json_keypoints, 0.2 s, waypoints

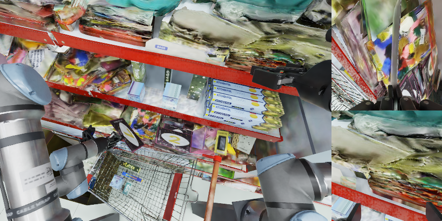R 372 -307 412, 84 0 -54, 2 -100 2, 88. L 432 158 -130, 46 -62 -63, 37 -51 77, 6. Camera 130 -12 655, 50 -10 -86, -11 -99 5
{"right": {"points": [270.6, -307.1, 475.9, 371.0, -253.1, 410.4, 372.8, -360.6, 412.7]}, "left": {"points": [375.8, 232.0, -54.3, 436.4, 151.0, -120.1, 426.6, 164.6, -140.6]}}

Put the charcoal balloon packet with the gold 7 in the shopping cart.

{"left": {"points": [340.5, 166.8, -48.7, 365.9, 78.4, -126.5, 362.3, 92.1, -140.6]}}
